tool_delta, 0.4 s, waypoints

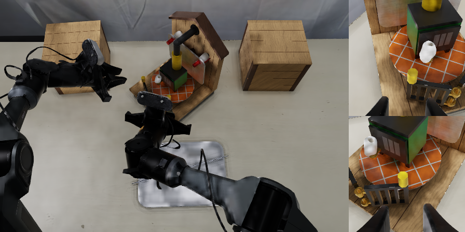R -33 685 358, 18 59 79, 97 1 -23, 26. L -161 681 468, 74 56 37, 45 0 -89, 26. Camera 852, -1 89 45, 100 1 0

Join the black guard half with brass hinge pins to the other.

R505499493501499501502 L504498496502500500501
